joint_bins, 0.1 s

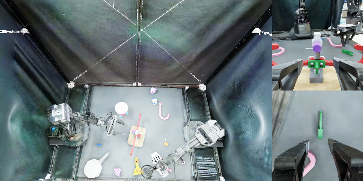R joints 34 12 21 -1 52 7, -215 -149 54, -4 7 -100, 88 47 0, 33. L joints 17 2 65 34 -66 -12, 4 80 143, -24 -96 -11, -97 24 2, 54. Camera -219 16 1240, 44 -1 -90, 1 -100 1

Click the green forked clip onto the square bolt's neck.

128 128 128 128 128 128 134 126 132 126 124 124 131 229
